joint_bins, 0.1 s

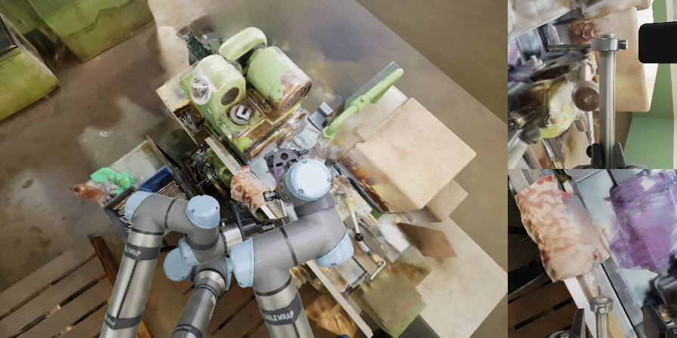R joints -30 -105 -57 -104 90 5, 422 150 629, 4 7 -100, 81 -59 0, 47. L joints -64 -60 -112 -229 -38 130, 363 94 589, 76 -51 -41, 28 -30 91, 11. Camera 276 148 1338, 20 17 -97, 62 -78 0

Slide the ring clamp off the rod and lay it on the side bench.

128 128 128 128 128 128 135 128 128 128 128 128 128 1
